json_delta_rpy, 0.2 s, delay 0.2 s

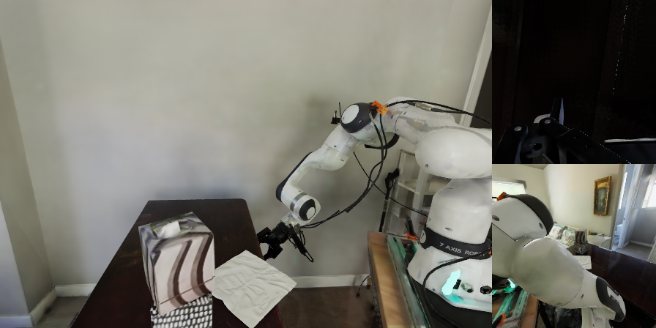R 542 -153 -125, 57 62 -54, 36 40 84, 88. Camera 294 672 513, 34 -90 -27, -93 -36 4

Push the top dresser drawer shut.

{"arm": {"position": {"x": -0.6, "y": -0.1, "z": 0.3}}}
